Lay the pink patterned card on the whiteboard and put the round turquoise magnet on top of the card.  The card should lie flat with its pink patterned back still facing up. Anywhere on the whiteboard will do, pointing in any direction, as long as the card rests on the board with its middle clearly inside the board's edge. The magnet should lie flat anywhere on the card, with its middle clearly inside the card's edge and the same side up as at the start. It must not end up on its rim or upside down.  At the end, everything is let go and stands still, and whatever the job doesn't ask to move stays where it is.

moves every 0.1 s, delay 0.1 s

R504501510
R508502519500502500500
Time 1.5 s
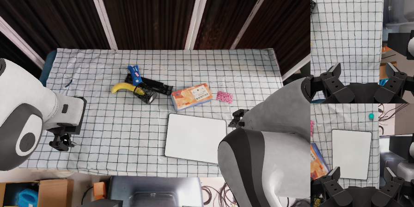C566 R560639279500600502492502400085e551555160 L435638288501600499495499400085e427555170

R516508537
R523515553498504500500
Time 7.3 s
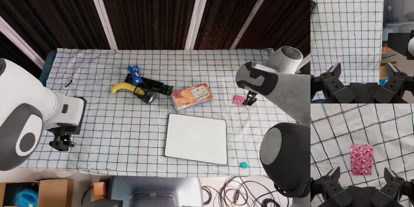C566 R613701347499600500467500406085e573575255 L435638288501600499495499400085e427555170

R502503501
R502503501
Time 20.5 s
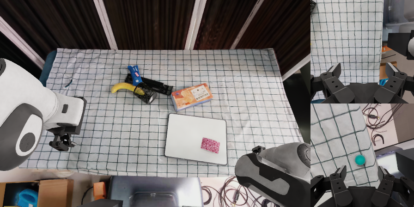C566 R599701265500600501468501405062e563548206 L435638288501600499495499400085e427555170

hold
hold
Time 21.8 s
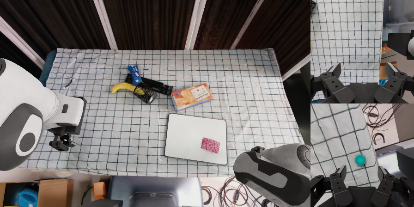C566 R599703265499600502468501405062e564548210 L435638288501600499495499400085e427555170

R507522504
R505518505
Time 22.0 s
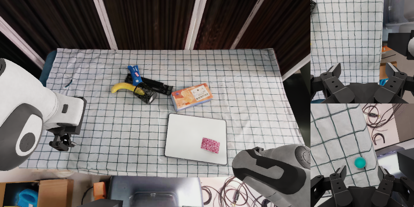C566 R600706265499600501468501405062e565549215 L435638288501600499495499400085e427555170

R503515505
R503511505
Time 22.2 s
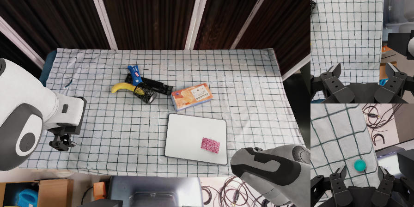C566 R600708265500600501468500405062e566550218 L435638288501600499495499400085e427555170

R503510505
R504508504
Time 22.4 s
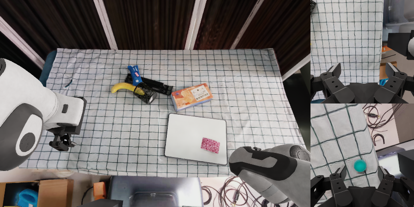C566 R600710265500600500468500405062e566551221 L435638288501600499495499400085e427555170

R505507503
R506506503
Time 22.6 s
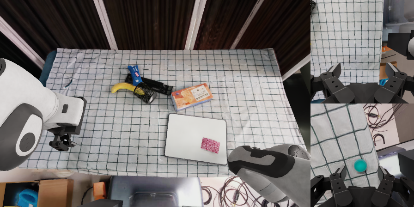C566 R599711265500600500468500405062e566552222 L435638288501600499495499400085e427555170

R506504503
R506503503
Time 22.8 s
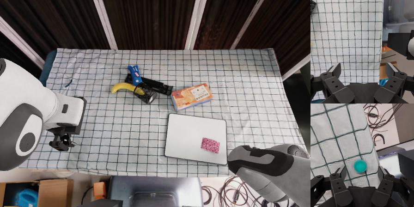C566 R600711265500600500468500405062e566552223 L435638288501600499495499400085e427555170

R505503503
R505503503
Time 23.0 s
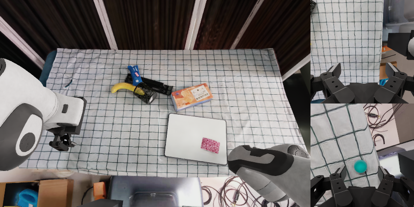C566 R600711265500600500468500405062e566552223 L435638288501600499495499400085e427555170

R504503502
R503502501
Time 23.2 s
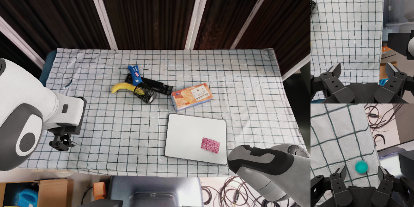C566 R600711266500600500468500405062e567552223 L435638288501600499495499400085e427555170

R502501501
R500500501
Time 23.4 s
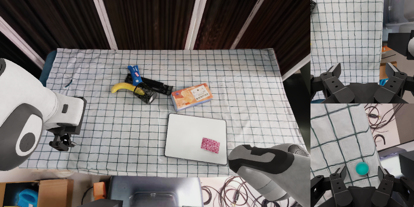C566 R601712266500600500468500405062e567553224 L435638288501600499495499400085e427555170

hold
hold
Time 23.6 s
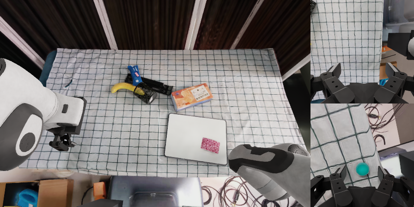C566 R601712266500600500468500405062e567553224 L435638288501600499495499400085e427555170

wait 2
R499499499500500500460
R499499499500500500460
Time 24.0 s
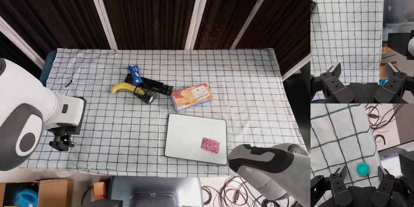C566 R601712266500600500468500405061e567553224 L435638288501600499495499400085e427555170

R499499499500500500460
R499499499500500500460
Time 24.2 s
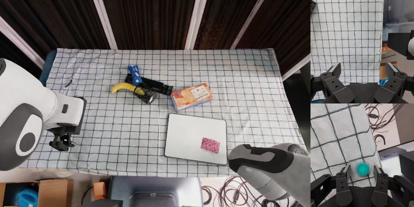C566 R601712266500600500468500405031e567553224 L435638288501600499495499400085e427555170

R499499499500500500469
R499499499500500500474
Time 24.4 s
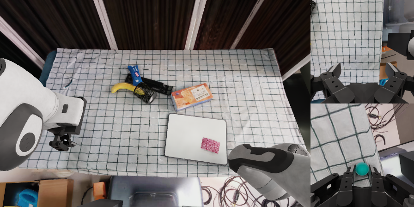C566 R601712266500600500468500405026e567553224 L435638288501600499495499400085e427555170

R499499499500500500474
R499499499500500500474
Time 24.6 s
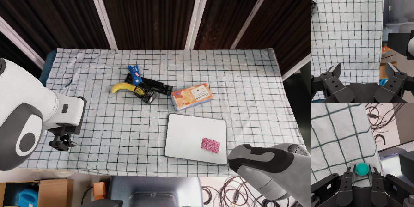C566 R601712266500600500468500405026e567553224 L435638288501600499495499400085e427555170

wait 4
R498491500
R497482501
R483474509
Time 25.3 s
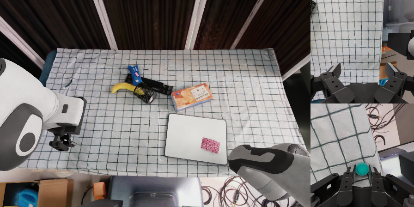C566 R602712266501600500469500405026e567552224 L435638288501600499495499400085e427555170

R467467517
R446467528
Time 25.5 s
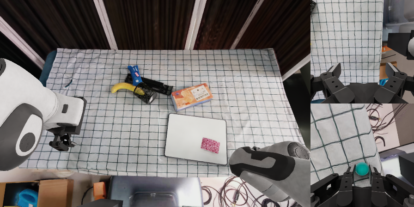C566 R600708268502600499469500405026e565551220 L435638288501600499495499400085e427555170

R432470536
R430478536
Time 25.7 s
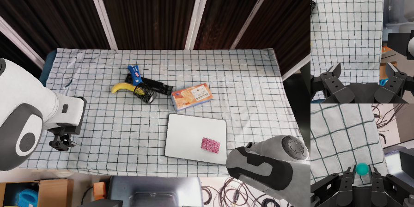C566 R594705272502600500469501405026e563550217 L435638288501600499495499400085e427555170

R434486534
R447493528
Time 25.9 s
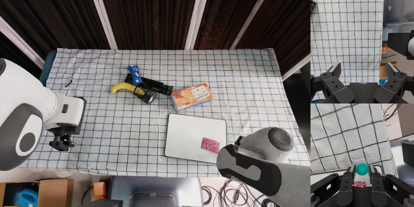C566 R580702279501600502469502405026e560549214 L435638288501600499495499400085e427555170

R458498525
R470502521498502501490
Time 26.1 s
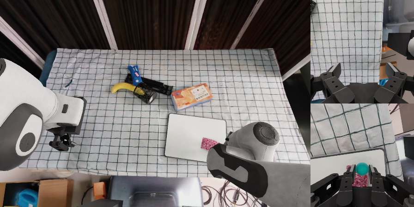C566 R574701282501600502470502405026e558549214 L435638288501600499495499400085e427555170

R476505519497503501490
R481510515497503501490
